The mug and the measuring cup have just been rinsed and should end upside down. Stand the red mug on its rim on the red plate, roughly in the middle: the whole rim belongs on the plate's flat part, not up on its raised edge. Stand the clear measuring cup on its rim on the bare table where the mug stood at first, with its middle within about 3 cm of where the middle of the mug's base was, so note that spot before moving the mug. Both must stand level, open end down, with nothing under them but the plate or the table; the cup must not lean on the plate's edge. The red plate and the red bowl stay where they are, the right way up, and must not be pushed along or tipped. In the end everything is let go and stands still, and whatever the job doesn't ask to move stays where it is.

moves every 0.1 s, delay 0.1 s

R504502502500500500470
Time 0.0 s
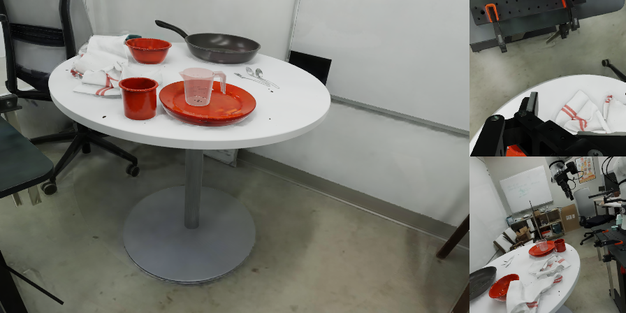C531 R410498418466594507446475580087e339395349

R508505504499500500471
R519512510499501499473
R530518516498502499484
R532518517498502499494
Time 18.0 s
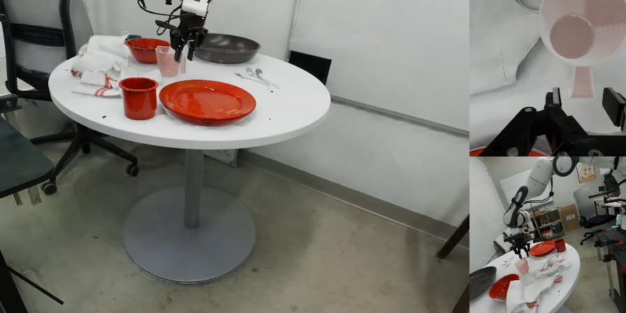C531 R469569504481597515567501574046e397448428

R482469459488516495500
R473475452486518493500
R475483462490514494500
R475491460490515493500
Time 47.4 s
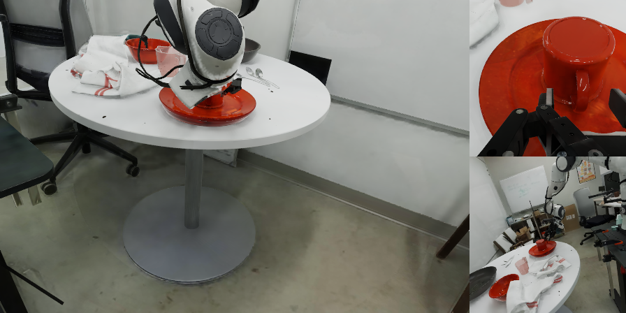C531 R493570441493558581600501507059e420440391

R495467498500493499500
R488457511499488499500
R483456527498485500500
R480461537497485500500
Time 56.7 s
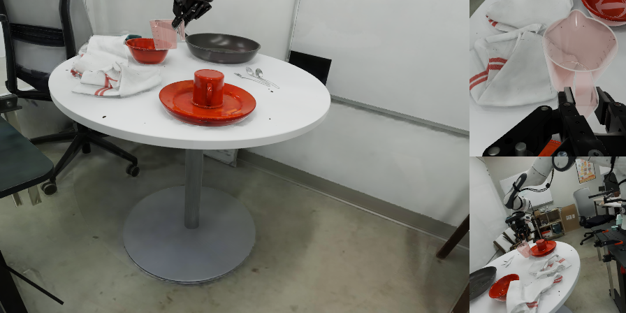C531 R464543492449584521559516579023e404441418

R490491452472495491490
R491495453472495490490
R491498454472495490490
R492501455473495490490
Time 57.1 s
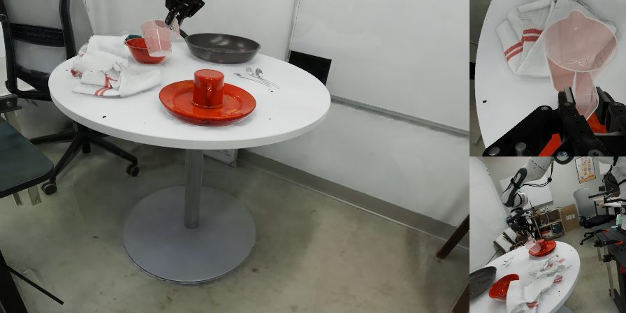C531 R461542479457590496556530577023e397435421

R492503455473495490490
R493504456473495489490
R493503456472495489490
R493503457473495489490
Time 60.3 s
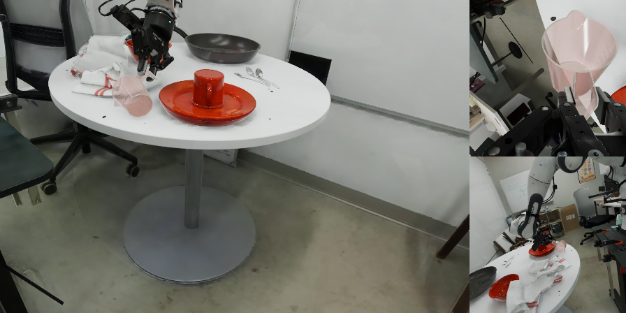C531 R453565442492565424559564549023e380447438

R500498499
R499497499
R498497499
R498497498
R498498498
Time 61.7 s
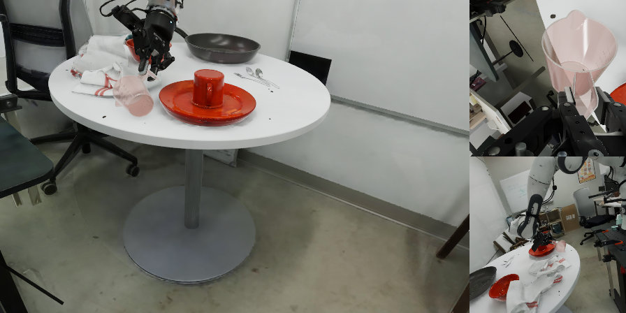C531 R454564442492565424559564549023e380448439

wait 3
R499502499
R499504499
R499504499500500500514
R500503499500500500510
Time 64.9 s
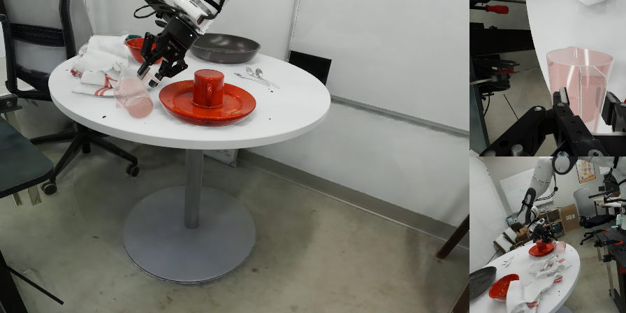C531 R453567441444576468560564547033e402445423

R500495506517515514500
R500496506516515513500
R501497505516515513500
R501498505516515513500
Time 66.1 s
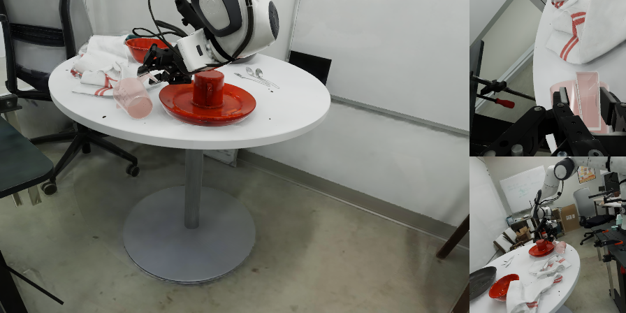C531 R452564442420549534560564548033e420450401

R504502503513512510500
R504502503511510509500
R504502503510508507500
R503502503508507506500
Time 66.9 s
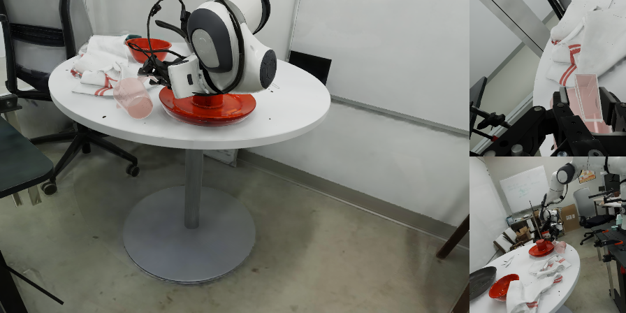C531 R453564442422530556559565548033e426457392

R503503501
R502503501
R502503500501500501467
R501503499501500501467
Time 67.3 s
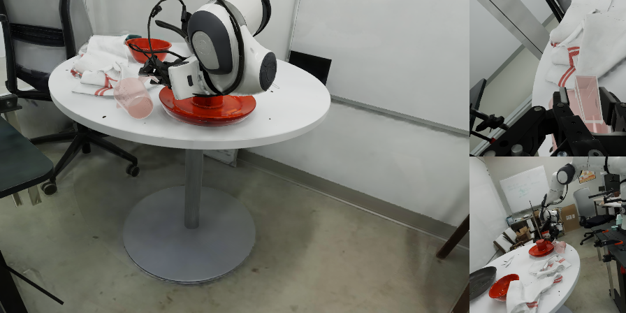C531 R453564443423529556559564549031e426457392

R501502499500500500470
R501502499500500500479
R501502499499500499480
R501502499499500499480
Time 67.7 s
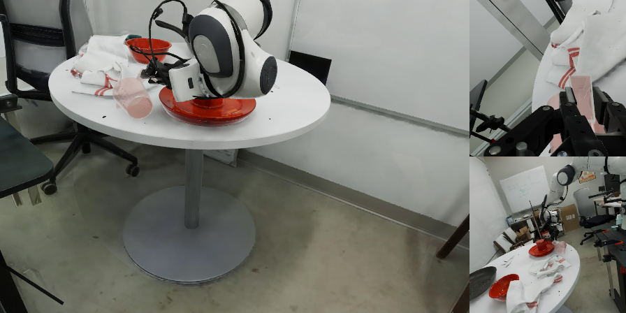C531 R453564443422527557559564549021e426459392

R501502499
R500502499
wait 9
R500498500
R500495500
R499486500499499498490
R499477501498499497490
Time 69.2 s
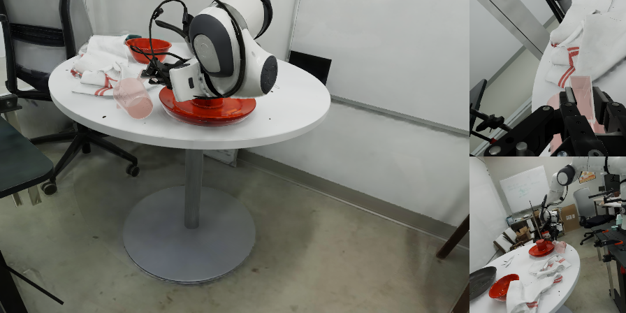C531 R453564443422528556559564549021e426458392

R496471503494498493490
R492467505490497490490
R487469507486496486490
R482472508483495484490
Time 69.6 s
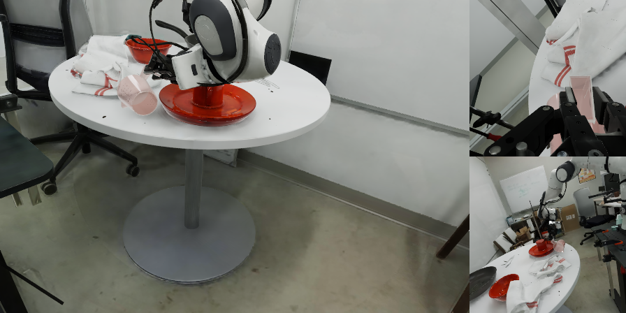C531 R455561444424537554563562547021e423451395

R479475507481495483490
R477478506480495483490
R477481504480496483490
R477482502480497483490
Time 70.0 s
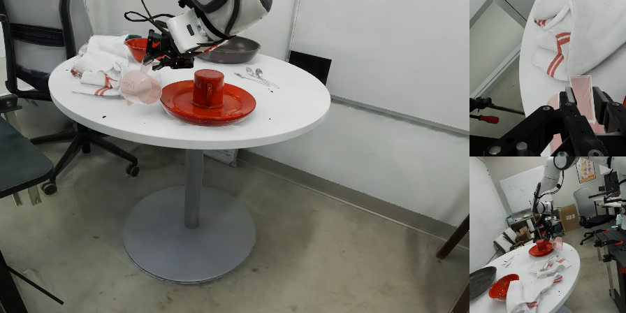C531 R454557448433563538574554540021e411435403

R478483501480498483490
R479483500480498484490
R479484499481498484490
R480485499481498483490
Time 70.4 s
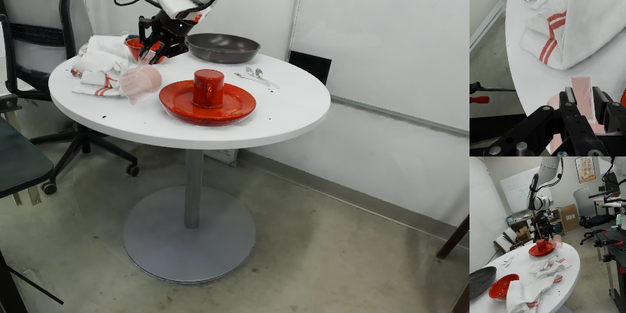C531 R451555450446581522582546534021e399424409

R481487499481498483490
R482489499481497483490
R483493498481497482490
R484497498481498482490
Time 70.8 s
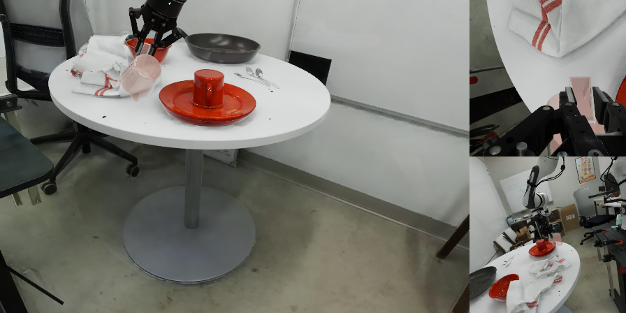C531 R449554451460591505588537531021e390418412

R485501497482498482490
R486504496482498482490
R489507495482498482490
R490508495482498482490
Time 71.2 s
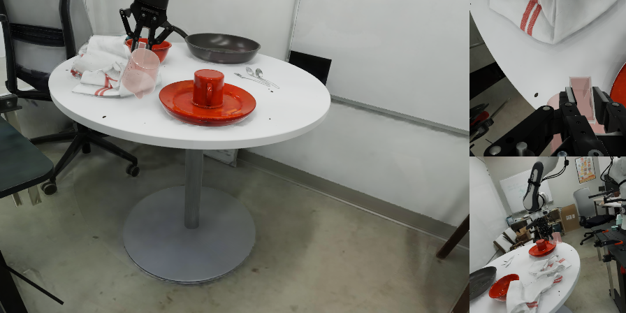C531 R447556452479597486592524530021e380416416

R493511495482498482490
R495514494483498482490
R497517494484498483490
R499519494485499484490
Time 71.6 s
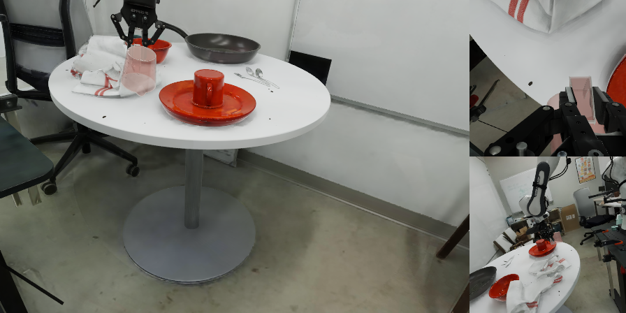C531 R445558452497595469594513531021e372417422

R500519494487499486490
R501519494488499488490
R502521494490500490490
R503522495492500492490
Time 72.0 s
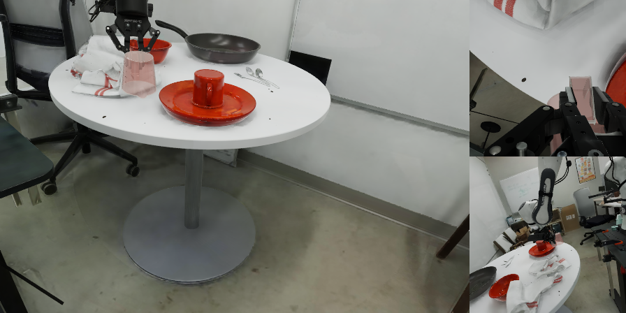C531 R445563451511590458594504533021e366423429

R504526497494501494490
R504527498496501496490
R503524498497501497490
R500523500498502498490
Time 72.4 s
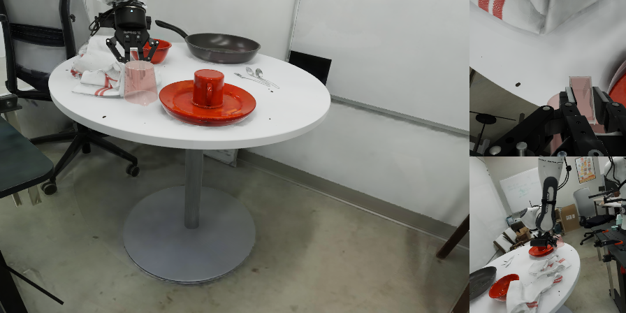C531 R446570450516587454594501535021e364429434

R497521501
R496519502
R496518502
R496517502500503501490
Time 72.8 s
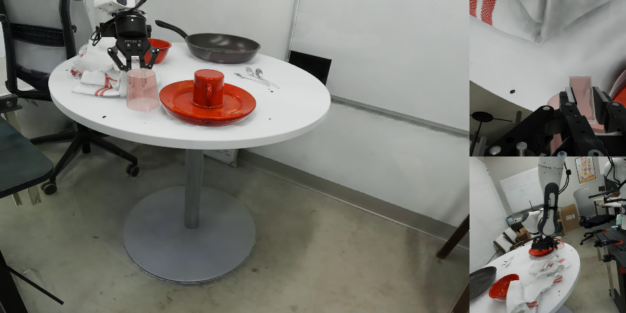C531 R446574449519586453594499535021e364433437

R496517502500503502490
R495518502501503502490
R495516501501504502490
R495514501501504502490
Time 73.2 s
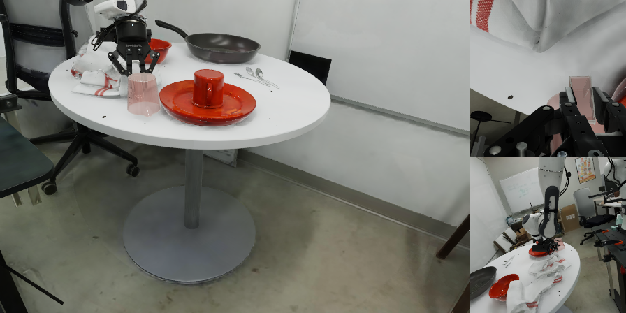C531 R447577449519586453593499536021e364435438

R495511501501504502490
R495509502501504502490
R494508502501503502490
R494508502501503502490
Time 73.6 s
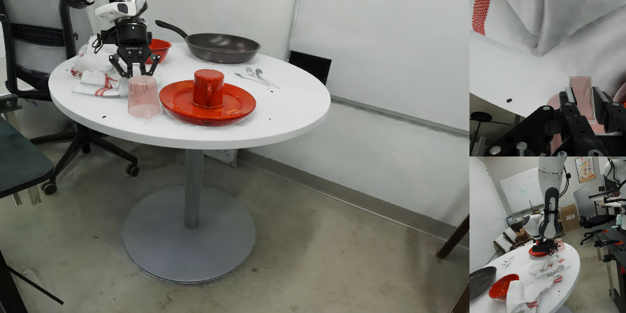C531 R447578449519586453593499536021e365436438

R494508501501503502490
R495506501501503501490
R497503500
hold
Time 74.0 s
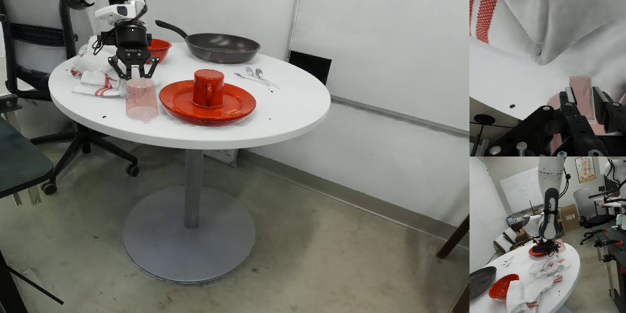C531 R446580450517587453594500534021e366436438

hold
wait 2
R499501500
R499503500
R499503500499500500530
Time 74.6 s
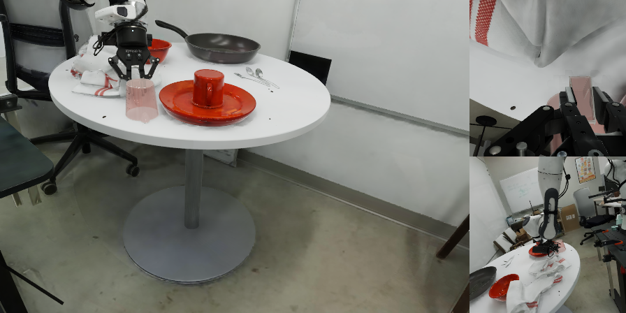C531 R446580450517587453594500533021e366436438

R499503500499500500530
R499503500499500500530
R500502499499500500521
R501501498499500500511
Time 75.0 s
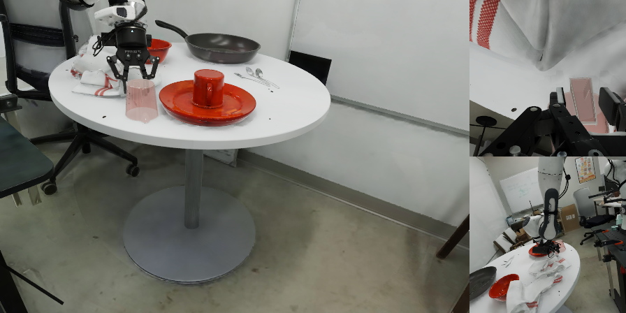C531 R445581450517587453594500533048e366437438

hold
hold
hold
hold
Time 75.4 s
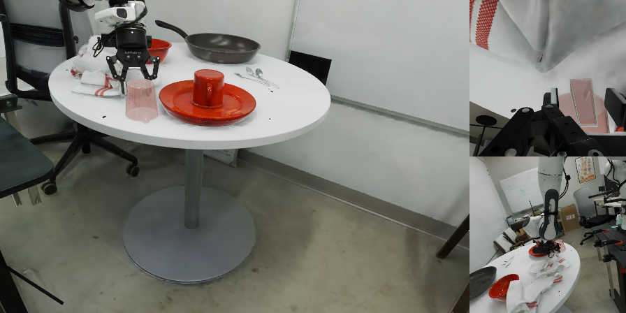C531 R445581450517587453594500533050e366437438

hold
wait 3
R500496501
R499494503
R497483508500500500537
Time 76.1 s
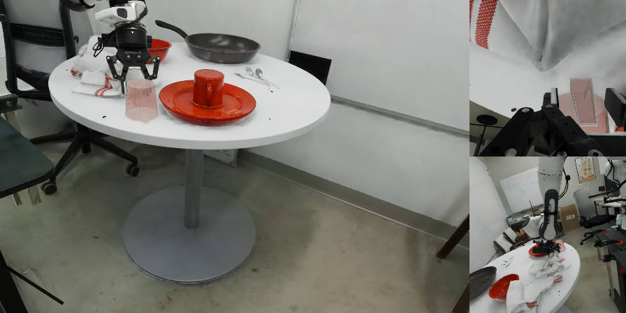C531 R445581450516586452594500533050e366437438

R495474512500500500537
R492460517500500500535
R489449520501500500525
R487444520501499500516
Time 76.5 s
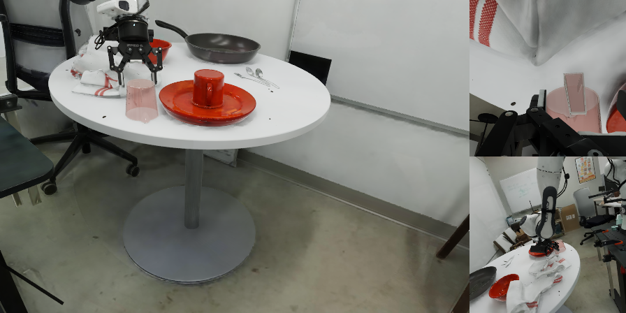C531 R446575453516586452595500532077e365435437

R487443517500499500507
R489455510
R491467505
R494481500
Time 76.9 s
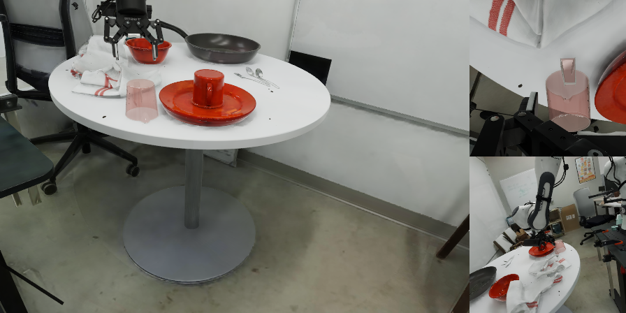C531 R443560460516587453595501532088e362427433

R496490497
R496494496
R496495496
R496496497
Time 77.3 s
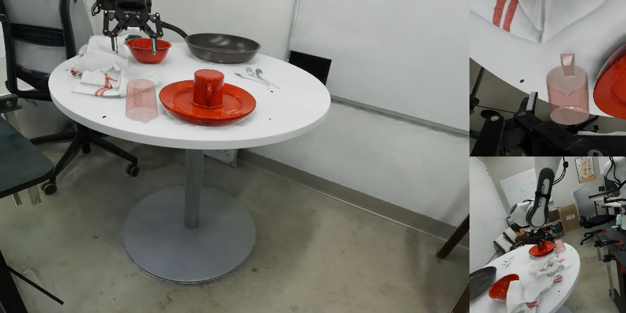C531 R443559460516586452595500532088e361426432

R496496498
R497497498
R498498499
hold
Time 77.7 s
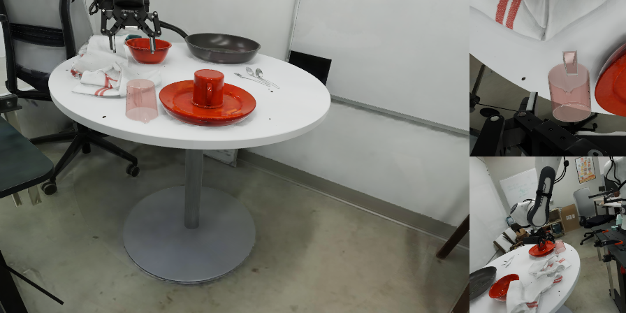C531 R442558459517586452594500533088e360425432

hold
hold
R501501501
R501501501
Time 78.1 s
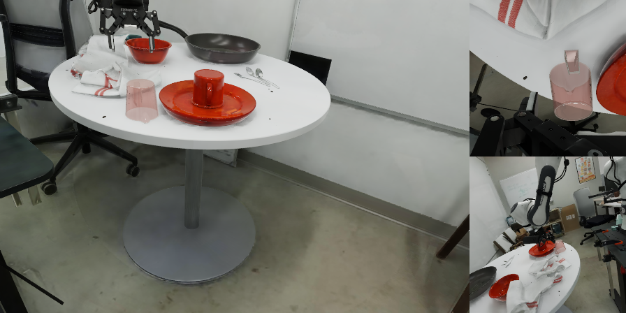C531 R442557459516586452594500533088e360424431

R501501501
R501501501
R501501501
R501501501
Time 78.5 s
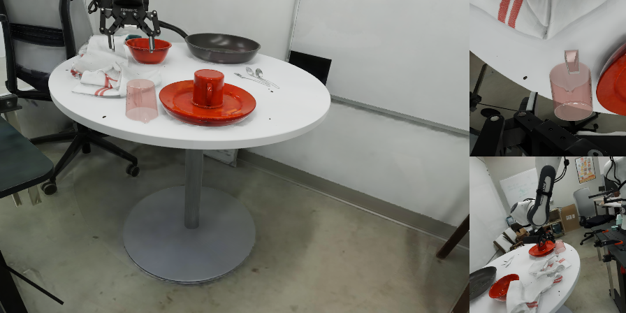C531 R442557459516586452594500533088e360424431

R501501501
R501501501
R501501501
R501501501
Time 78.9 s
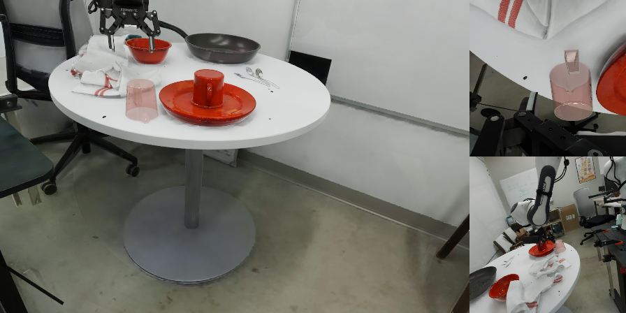C531 R442557459516586452594500533088e360424431

R501501501
hold
hold
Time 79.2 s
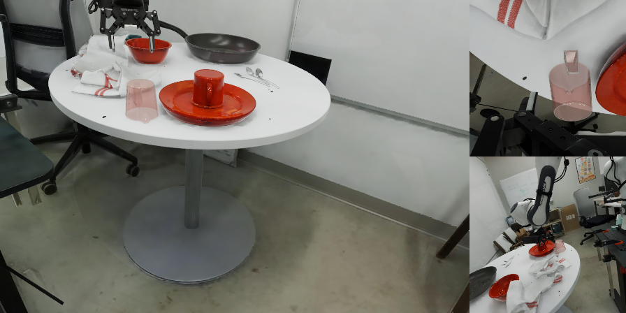C531 R442557459516586452594500533088e360424431

hold
hold
hold
hold
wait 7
done
